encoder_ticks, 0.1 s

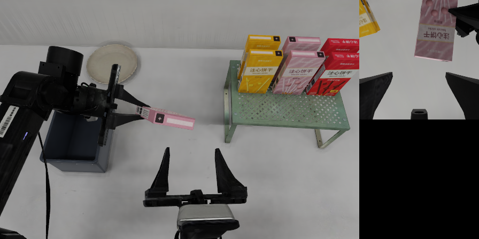R joints 80 80 54 65 72 -24, 228 -20 355, 99 8 15, -11 96 24, 88. L joints -11 98 106 -67 61 -87, 345 84 298, 7 -90 -42, -84 18 -52, 16. Camera 62 -6 784, 48 3 -88, 4 -100 -1
2962,2959,2657,2793,2872,1776,88,1928,3165,3257,1283,2745,1061,16

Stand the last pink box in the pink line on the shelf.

2904,2984,2710,2689,2812,1847,88,1894,3087,3103,1572,2785,785,9
